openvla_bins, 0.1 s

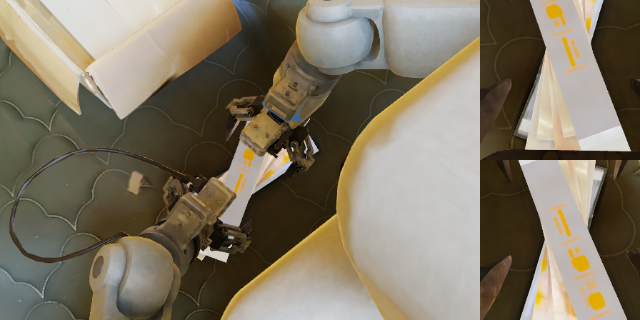R 21 0 1188, -33 53 78, -78 -61 9, 101. L -24 59 1180, 33 -27 91, 78 62 -10, 101. Camera 1246, 0 -15 -99

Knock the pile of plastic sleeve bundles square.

127 129 129 128 128 128 255 130 126 130 128 128 128 255
